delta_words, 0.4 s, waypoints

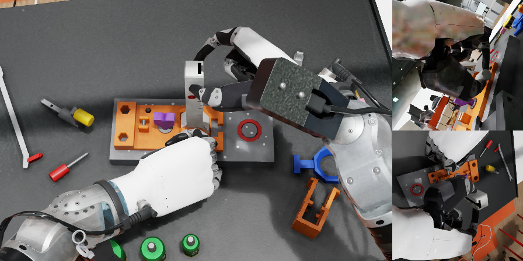R -2 586 316, -86 52 2, 1 -2 100, 22, tips 11 86 182, 0 123 182, -11 82 116, -28 85 117, -46 87 119. L -13 720 261, 7 76 65, -100 9 0, 15, tips 6 -87 182, -4 -119 178, -16 -83 118, -33 -83 117, -51 -87 118. Camera 769, 0 92 39, 100 0 0

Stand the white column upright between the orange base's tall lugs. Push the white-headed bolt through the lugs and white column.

R right 0 tipaway 0 close 22t500500500i500500500 L left 1 away 15 cw 1 close 15t500501500i500500500
